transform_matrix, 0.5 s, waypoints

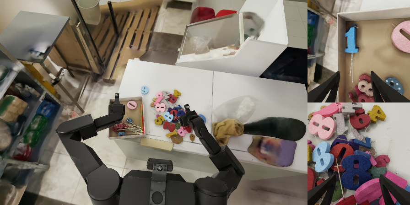R 482 -157 72, 58 32 -75, 48 -88 0, 73. L 472 306 86, 31 29 -91, 19 -95 -24, 53. Camera 6 22 1140, 46 3 -89, 8 -100 1
right matrix: 0.660 0.479 0.579 0.482 0.359 -0.878 0.317 -0.157 0.660 -0.002 -0.751 0.072; gripper: 0.073
left matrix: 0.933 0.190 0.306 0.472 0.097 -0.951 0.292 0.306 0.347 -0.243 -0.906 0.086; gripper: 0.053

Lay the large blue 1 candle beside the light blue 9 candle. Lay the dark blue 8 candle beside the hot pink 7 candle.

right matrix: 0.659 0.479 0.580 0.482 0.359 -0.878 0.317 -0.158 0.660 -0.001 -0.751 0.072; gripper: 0.072
left matrix: 0.936 0.202 0.288 0.473 0.107 -0.943 0.315 0.331 0.336 -0.264 -0.904 0.046; gripper: 0.030
